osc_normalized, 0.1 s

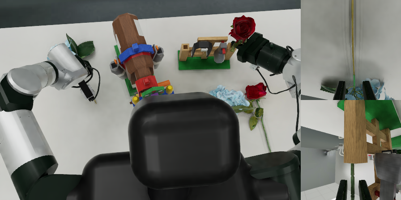R 480 -324 166, 66 59 -47, -66 75 1, 17. L 432 270 74, 18 9 -98, -44 90 0, 25. Camera 60 26 1192, 22 -2 -98, -8 -100 0

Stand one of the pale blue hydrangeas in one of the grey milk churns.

[0.000, 0.000, 0.000, 0.000, 0.000, 0.000, 0.58, 0.021, 0.000, -0.067, -0.007, -0.004, -0.001, 0.44]
